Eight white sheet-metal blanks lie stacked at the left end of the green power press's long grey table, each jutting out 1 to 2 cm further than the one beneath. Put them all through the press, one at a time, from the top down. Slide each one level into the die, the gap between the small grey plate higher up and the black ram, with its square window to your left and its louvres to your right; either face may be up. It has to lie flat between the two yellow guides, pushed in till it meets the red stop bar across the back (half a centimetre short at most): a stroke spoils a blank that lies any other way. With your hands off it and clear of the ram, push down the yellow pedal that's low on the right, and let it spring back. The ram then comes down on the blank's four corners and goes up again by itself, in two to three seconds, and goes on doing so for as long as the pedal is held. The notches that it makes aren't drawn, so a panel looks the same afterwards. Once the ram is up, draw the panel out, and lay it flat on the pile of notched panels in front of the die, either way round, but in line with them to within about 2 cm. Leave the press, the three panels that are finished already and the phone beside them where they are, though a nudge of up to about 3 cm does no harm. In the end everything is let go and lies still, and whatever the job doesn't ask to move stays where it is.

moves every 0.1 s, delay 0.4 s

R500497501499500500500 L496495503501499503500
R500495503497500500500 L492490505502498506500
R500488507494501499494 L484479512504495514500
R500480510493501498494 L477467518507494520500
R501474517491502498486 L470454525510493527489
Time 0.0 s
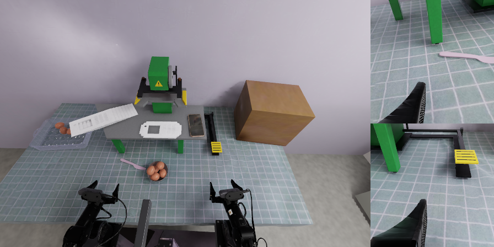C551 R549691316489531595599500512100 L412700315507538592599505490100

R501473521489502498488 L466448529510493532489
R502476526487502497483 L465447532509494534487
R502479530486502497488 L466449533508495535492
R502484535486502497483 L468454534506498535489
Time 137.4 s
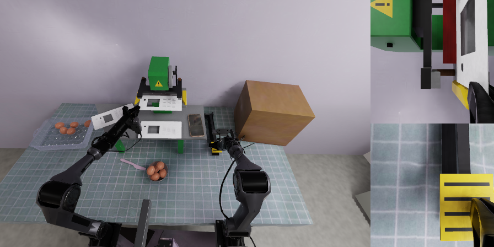C551 R556705373502587550600497503000 L442644401541500591505600498002

L499505502498499501532
L498507502497499501521
L498510501497499502500
L505510500497500502500
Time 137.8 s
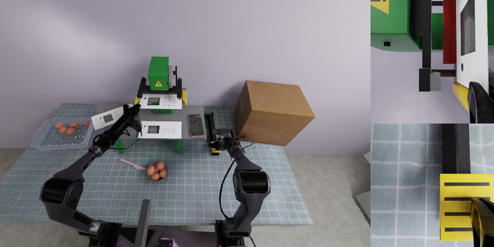C551 R556705373502587550600497503000 L442644403541499591505600498007

L510510499497500502500
L526509498497502502500
L539507498497503502500
L547507499497503502500
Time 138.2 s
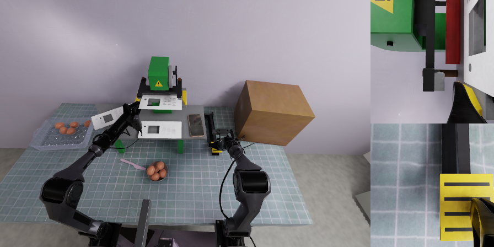C551 R556705373502587550600497503000 L442643403541499591506600498032

L550508501497503502500
L547509503497502502500
L545510504497502502500
L533510503498502502500
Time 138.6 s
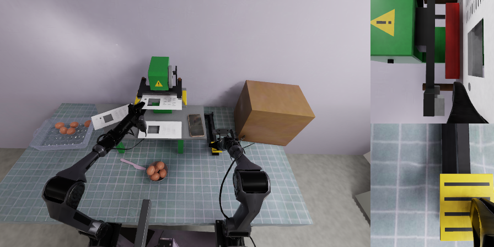C551 R556705373502587550600497503000 L451642402544499590505600498032

L523510502498501502500
L511510501498500503500
L506509501498500503500
L504509501497500502468
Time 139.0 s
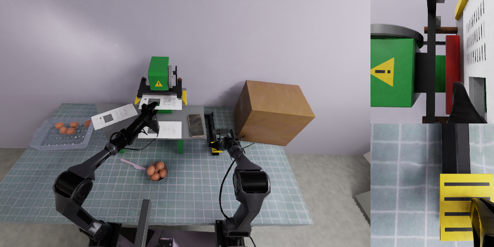C551 R556705373502587550600497503000 L466642403548499588506600498032

L504509501497500502468
L504509500497500502483
L503506499
L503502502
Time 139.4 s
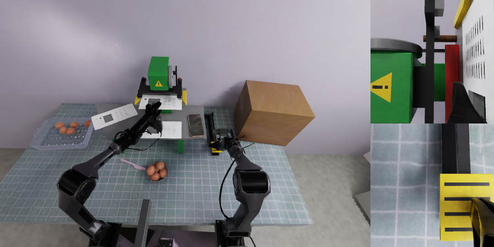C551 R556705373502587550600497503000 L469643403548499588505600498032

L503500506
L502500513
L502500519
L502501520
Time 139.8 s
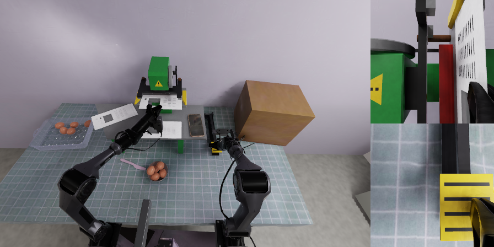C551 R556705373502587550600497503000 L470645404548502588504600495002

L502501520
L502500513
L502500507
L502501506
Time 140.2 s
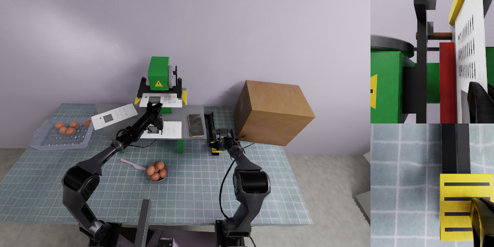C551 R556705373502587550600497503000 L470645408547503588504600495002

L502501506
L502501505501501500532
L502501505502501500532
L500502495501501500521
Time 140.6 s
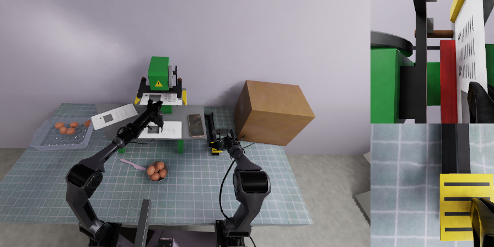C551 R556705373502587550600497503000 L470645411548504588504600494002

L497502484
L496502465
L496499450
L497496451
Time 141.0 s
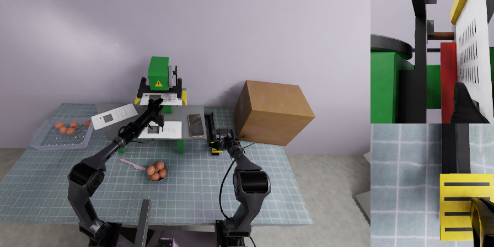C551 R556705373502587550600497503000 L471645413548503588504600495030

L497495460
L497497476
L497499487
L498500493
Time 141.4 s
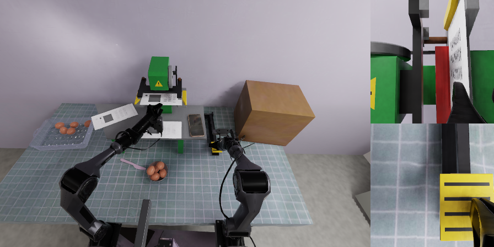C551 R556705373502587550600497503000 L470646402549503587503600494032

L498500495
L498500495
L498500495
L499500496
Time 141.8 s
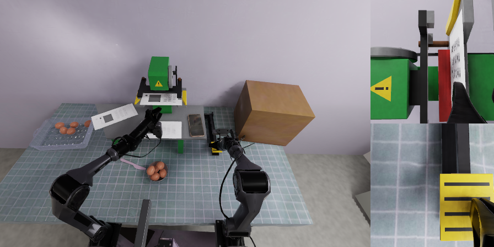C551 R556705373502587550600497503000 L470645396549502587503600496032

L499500498
L500500499
hold
hold
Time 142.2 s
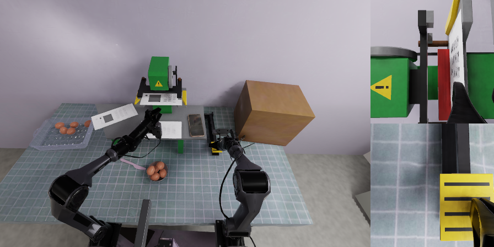C551 R556705373502587550600497503000 L470645395549502587503600495032

R500511500
R500521500
R500530500
R499536498
R499535496
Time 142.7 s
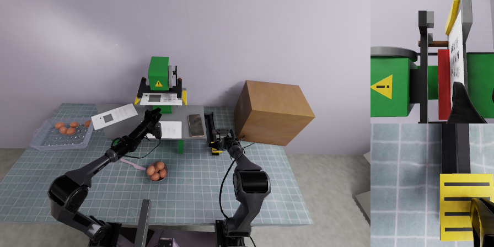C551 R556705373502586550600497502000 L470645394549502587503600495032

R499538492495500499500
R498535489493500499500
R497531487493500500500
R498513485492499500500
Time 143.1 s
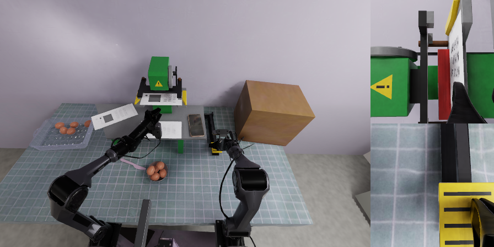C551 R556707376502584554600497502000 L470645394549502587503600495032

R498494485492499500500
R498484486493499500500
R499475491496500500500
R499489491496500500500
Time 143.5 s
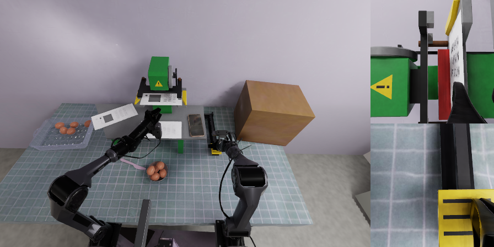C551 R557711377503583556600496501000 L470645394549502587503600495032

R499499492496500500500
R500500497
hold
hold
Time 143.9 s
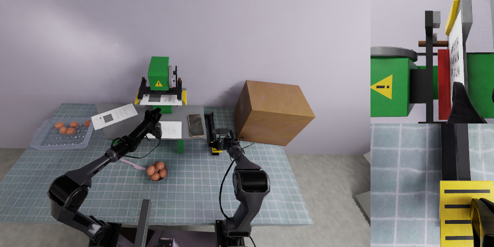C551 R556705375502585552600497502000 L470645394549502587503600495032

hold
hold
hold
hold
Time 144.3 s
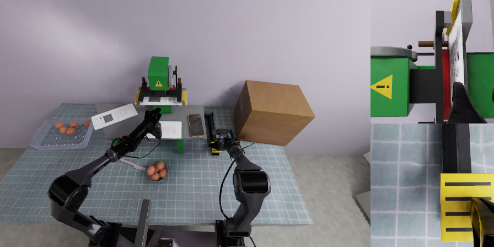C551 R556705373502586550600497502000 L470645394549502587503600495032

hold
hold
hold
hold
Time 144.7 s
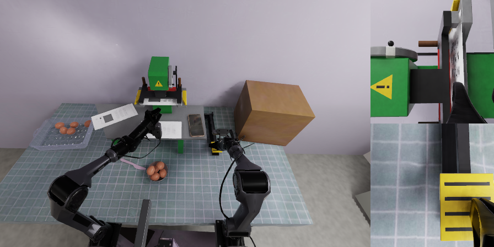C551 R556705373502586550600496502000 L470645394549502587503600495032

hold
hold
hold
hold
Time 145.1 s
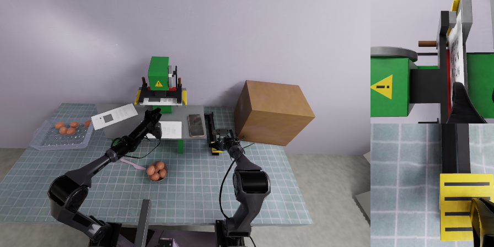C551 R556705373502586550600496502000 L470645394549502587503600495032

hold
hold
hold
hold
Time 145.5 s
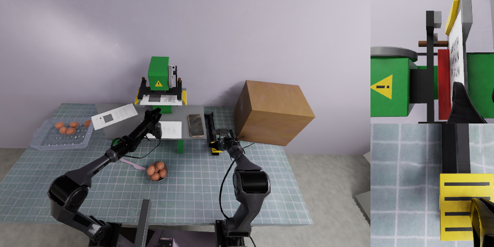C551 R556705373502586550600496502000 L470645394549502587503600495032

hold
hold
L499500505
L498499511
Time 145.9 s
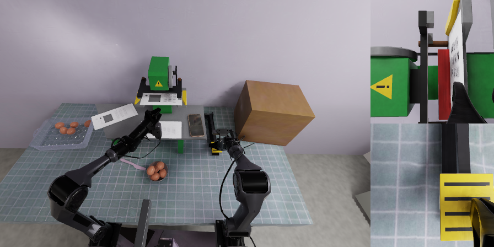C551 R556705373502586550600496502000 L470645394549502587503600495032

L497499523
L496501535
L498504537
L499507534
L501507525498499502500
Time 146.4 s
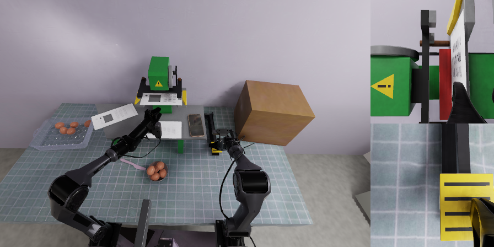C551 R556705373502586550600496502000 L470644395549502587504600495032

L500507517
L499506510
L499506507
L498506506498499501468
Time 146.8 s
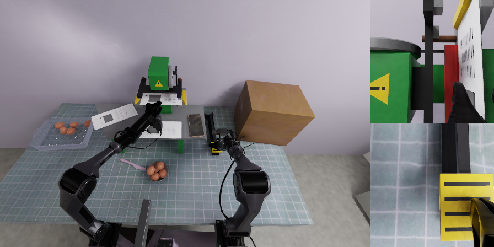C551 R556705373502586550600496502000 L470643405549500587505600497032

L498506506498499501468
L498506505498499501483
L498504505
L499503500
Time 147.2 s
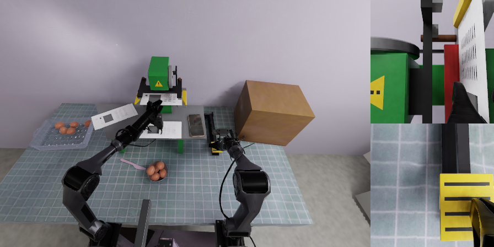C551 R556705373502586550600496502000 L470643408549501587504600497025

L499502495499500500500
L500502479499501501499
L502501462499502500499
L503499444
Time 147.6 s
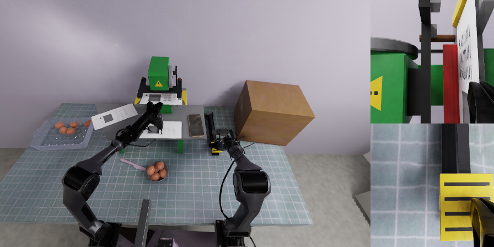C551 R556705373502586550600496502000 L470644408549501587504600497002

L503498433
L501502430
L501505430
L500519443
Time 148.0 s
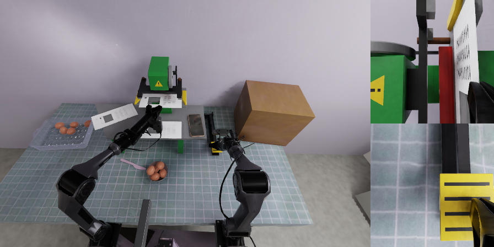C551 R556705373502586550600496502000 L470645400550503587503600494002

L498532455
L497541470
L497542478503499499499
L498533488504500498499
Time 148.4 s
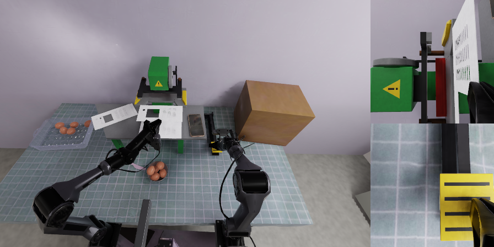C551 R556705373502586550600496502000 L471647377551503586503600494002

L500529494503500498499
L502517500503501498499
L501508505503501498499
L501503510
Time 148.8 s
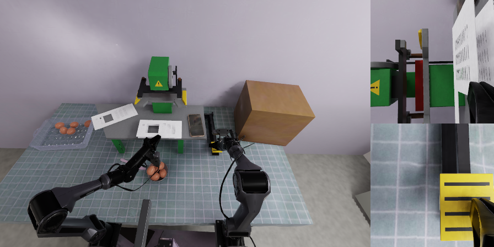C551 R556705373502586550600496502000 L470662366551505586502600493002

L500501514
L500499514
L500498513
L501499508
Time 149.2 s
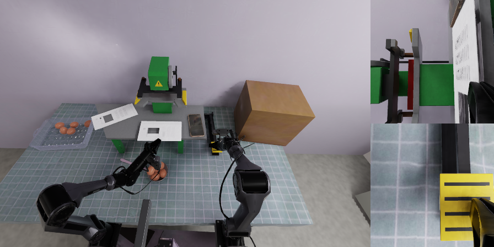C551 R556705373502586550600496502000 L471667366551502586503600496002

L501499505
L501499504500500500532
L501499504500500500532
L500499498500500500522
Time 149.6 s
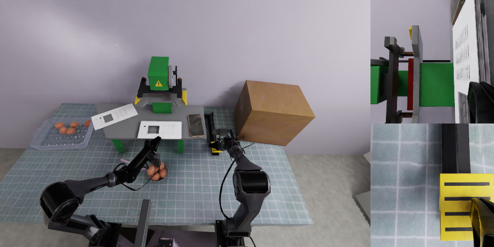C551 R556705373502586550600496502000 L470667369551502586504600496002

L499501492
L497501482
L495500472
L494499473
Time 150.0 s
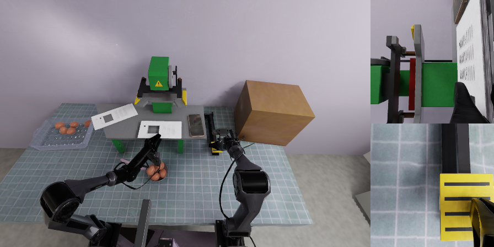C551 R556705373502586550600496502000 L470666370551501586504600496031

L494499478
L496499487
L497500492
L498500495
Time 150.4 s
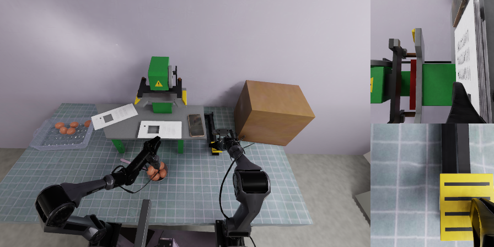C551 R556705373502586550600496502000 L470666366552501586504600496033

L498500496
L498500497
L498500497
L498500497
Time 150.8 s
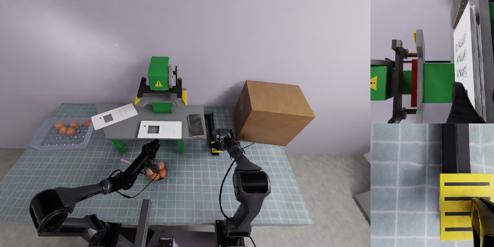C551 R556705373502586550600496502000 L469666361551502586504600496033

L499499498
hold
hold
hold
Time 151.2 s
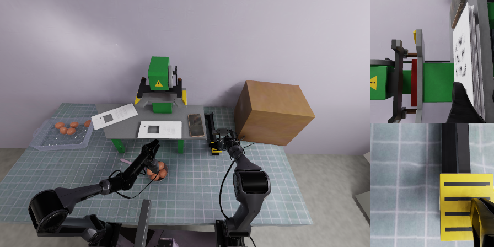C551 R556705373502586550600496502000 L469666361551502586503600496033

hold
L491501500500498500500
L482501499500496500500
L460503499500491500500
L442504500500486500500
L423505499500482500500
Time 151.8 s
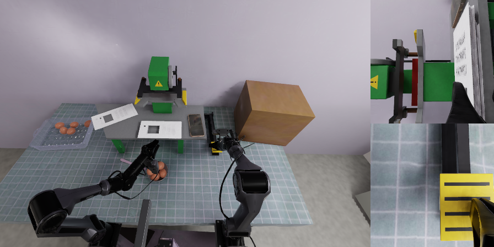C551 R556705373502586550600496502000 L468666360551502586504600496033

L411505498499479500500
L406506499499479500500
L407508500499480500500
L410511504498481501500
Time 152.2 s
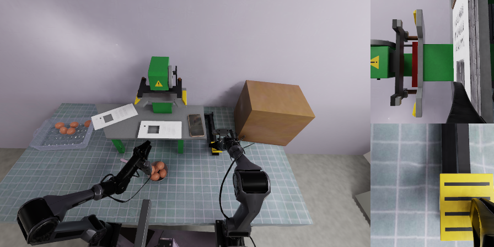C551 R556705373502586550600496502000 L455666359542501591504600497033

L412512507497482501500
L418511515498484500500
L424509523498487500500
L435505536499490499500
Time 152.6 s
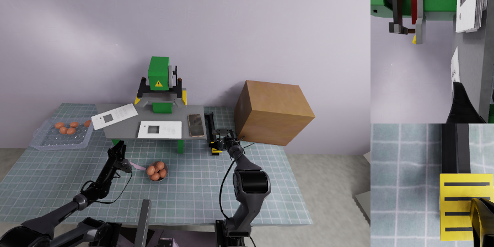C551 R556705373502586550600496502000 L421667358516500599505600499033

L443502544500493499500
L458502547500495499500
L468502547500497499500
L480503540
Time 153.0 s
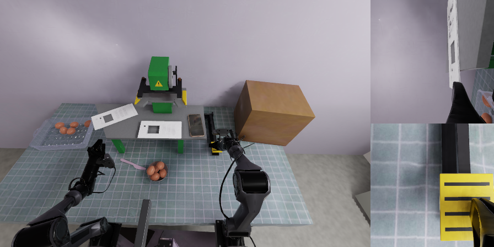C551 R556705373502586550600496502000 L395670360497502600504600498033

L485503533
L491505523
L495506516
L496506509
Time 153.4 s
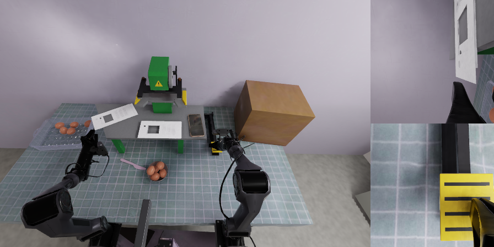C551 R556705373502586550600496502000 L380670376491501600504600499033

L496506506
L496506504
L496506504
L496505504
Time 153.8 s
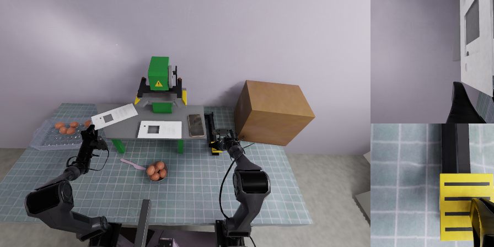C551 R556705373502586550600496502000 L377670383491501600505600500033

L496505504
L497504503
L498503501
hold
hold
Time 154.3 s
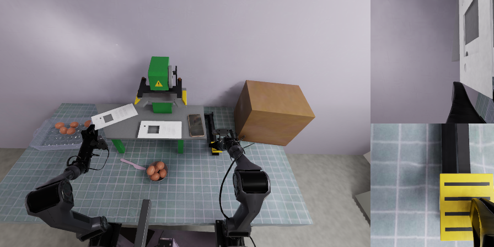C551 R556705373502586550600496502000 L377671383490501600505600499033

hold
hold
L499500500500500500467
L500500500500500500467
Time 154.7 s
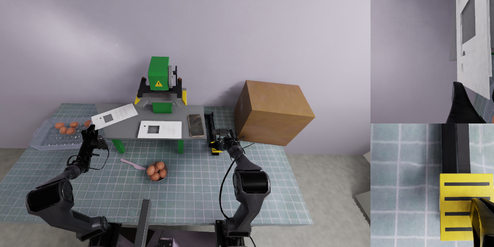C551 R556705373502586550600496502000 L377671384490503599505600498033

L499500500500500500482
hold
L499496499
L500493498
L505485493501502500499
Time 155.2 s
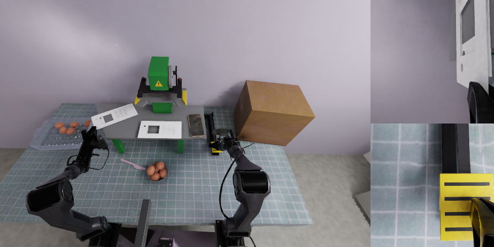C551 R556705373502586550600496502000 L377672384490503599505600498002

L511477487501504500499
L524467477502509500499
L535461468503513500499
L550460461503518500499
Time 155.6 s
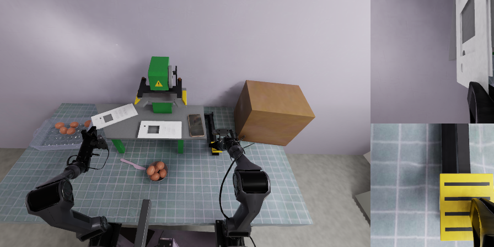C551 R556705373502586550600496502000 L376671384490504599506600497002

L559461458502521500499
L566465465501521500499
L570469474501520499499
L575474488501518499499
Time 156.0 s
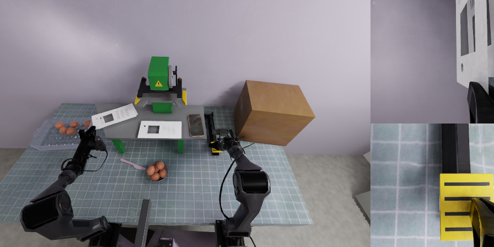C551 R556705373502586550600496502000 L383662378498503600505600497002

L577475498501516498499
L574476507501513499499
L569474512503511498499
L558480515503508498499
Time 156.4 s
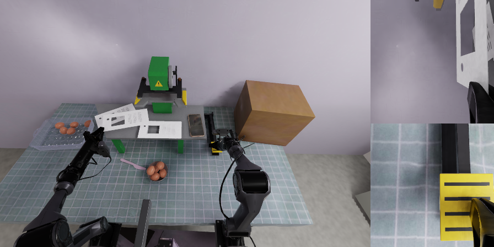C551 R556705373502586550600496502000 L401652369518502598504600497002

L549486516502506498499
L534490513501504499499
L523491509502503499499
L512491504502502498499
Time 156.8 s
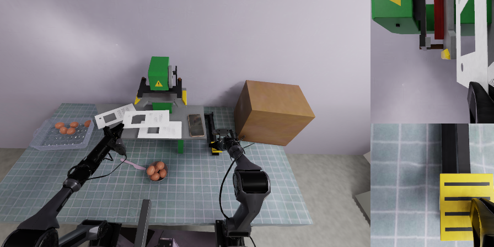C551 R556705373502586550600496502000 L429646373536502593503600496002

L507491501503501498499
L504491499503501498499
L504490498503501499499
L504490498503501498499
